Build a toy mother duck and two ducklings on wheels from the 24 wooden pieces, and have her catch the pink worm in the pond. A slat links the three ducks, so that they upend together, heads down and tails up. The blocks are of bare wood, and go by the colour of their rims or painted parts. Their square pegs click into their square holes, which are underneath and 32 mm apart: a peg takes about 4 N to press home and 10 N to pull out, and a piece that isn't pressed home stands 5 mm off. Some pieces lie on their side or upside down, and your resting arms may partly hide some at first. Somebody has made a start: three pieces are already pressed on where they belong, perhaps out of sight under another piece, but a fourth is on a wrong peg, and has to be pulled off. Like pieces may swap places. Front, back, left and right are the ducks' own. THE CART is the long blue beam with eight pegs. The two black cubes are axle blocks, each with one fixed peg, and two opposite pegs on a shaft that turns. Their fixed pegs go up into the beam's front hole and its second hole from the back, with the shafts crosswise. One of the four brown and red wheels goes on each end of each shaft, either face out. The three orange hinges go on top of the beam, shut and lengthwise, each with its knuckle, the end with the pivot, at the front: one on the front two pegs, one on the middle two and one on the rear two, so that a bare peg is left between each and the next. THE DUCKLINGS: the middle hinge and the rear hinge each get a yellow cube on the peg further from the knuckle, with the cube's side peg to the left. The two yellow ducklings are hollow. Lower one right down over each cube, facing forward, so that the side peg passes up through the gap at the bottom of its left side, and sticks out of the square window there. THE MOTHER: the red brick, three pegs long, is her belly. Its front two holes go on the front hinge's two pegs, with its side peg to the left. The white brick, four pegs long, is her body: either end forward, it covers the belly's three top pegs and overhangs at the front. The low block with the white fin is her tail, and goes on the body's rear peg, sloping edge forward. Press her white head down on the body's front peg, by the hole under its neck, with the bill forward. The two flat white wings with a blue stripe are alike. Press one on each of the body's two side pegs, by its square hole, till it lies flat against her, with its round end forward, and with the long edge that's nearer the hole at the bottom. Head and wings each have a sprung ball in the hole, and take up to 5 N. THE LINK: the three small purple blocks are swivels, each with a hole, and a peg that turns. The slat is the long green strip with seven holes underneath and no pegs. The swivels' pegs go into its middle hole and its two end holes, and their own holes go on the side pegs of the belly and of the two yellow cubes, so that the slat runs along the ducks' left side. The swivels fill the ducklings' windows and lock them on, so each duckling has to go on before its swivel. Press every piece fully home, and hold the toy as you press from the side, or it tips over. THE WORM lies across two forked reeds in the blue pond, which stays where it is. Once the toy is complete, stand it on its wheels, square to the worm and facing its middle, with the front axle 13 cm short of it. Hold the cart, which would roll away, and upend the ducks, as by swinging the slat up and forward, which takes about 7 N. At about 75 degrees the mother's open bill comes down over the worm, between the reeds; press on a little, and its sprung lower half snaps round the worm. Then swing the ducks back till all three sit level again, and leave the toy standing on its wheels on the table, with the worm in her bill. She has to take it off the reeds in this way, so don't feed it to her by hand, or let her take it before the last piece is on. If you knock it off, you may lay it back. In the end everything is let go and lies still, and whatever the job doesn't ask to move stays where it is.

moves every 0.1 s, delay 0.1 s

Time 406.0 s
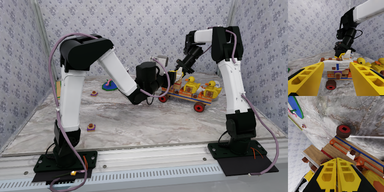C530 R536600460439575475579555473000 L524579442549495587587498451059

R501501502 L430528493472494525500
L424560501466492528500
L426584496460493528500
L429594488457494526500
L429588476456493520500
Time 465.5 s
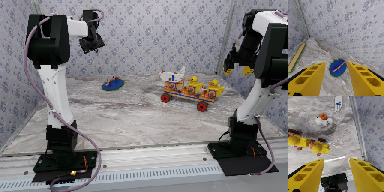C530 R597579428506592538599500484059 L426564486478550584587472540052

L427516468481506512500
L430518467481506510500
L433526468482507508500
L436533470483507506500
L448552484485508504500
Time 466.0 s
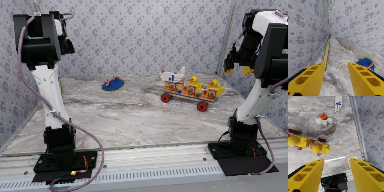C530 R597579428506592538599500484059 L390570474468562571588491547052

L459573497486508502500
L479592511488509500500
L491598518491508499500
L498582519496507500500
L498565518500505501500
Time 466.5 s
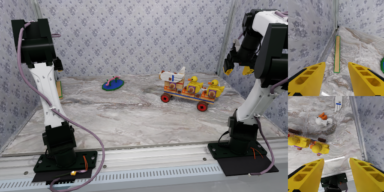C530 R597579428506592538599500484059 L375592472469571563589498545052

L499539514502504502500
L501523510502504502500
L503514506501503501500
L504514503499503500500
L505518500497503499500
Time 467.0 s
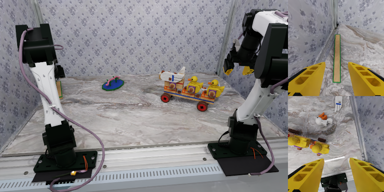C530 R597579428506592538599500484059 L373604476469569566590499543052

L506519499497503499500
L505519498497503499500
L505516498497502499500
L503509499
L502501501
